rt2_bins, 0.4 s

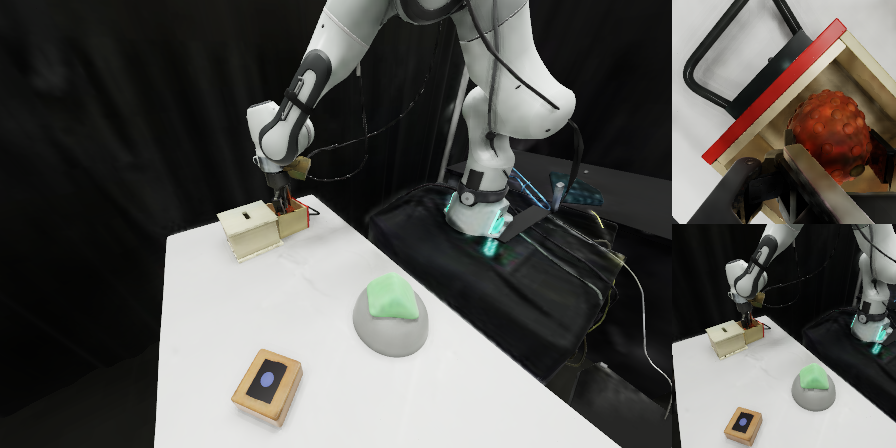R 472 -386 67, -3 -1 -100, 57 82 -2, 54. Camera 660 289 469, -41 -72 -56, -85 52 -3

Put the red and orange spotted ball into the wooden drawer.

0 128 128 128 128 127 128 215
